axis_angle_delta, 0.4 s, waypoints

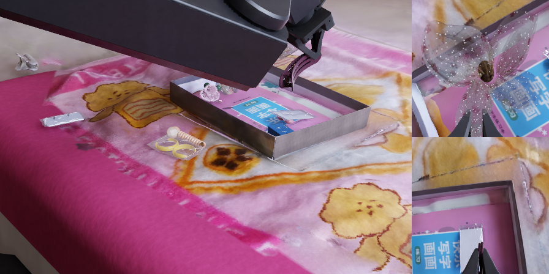R 657 -48 152, 55 5 -83, -9 -99 -12, 3. L 660 131 108, 54 -22 -81, -47 -88 -7, 9. Camera -71 -758 491, 51 73 -45, 82 -58 0

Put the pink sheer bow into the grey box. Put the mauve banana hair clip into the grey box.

right position: 2.2 -0.8 -2.1; rotation: 0.40 -0.21 -0.89 12.4; gripper: 0.0
left position: 0.3 -3.4 -3.8; rotation: -0.68 -0.61 -0.41 1.1; gripper: 0.8
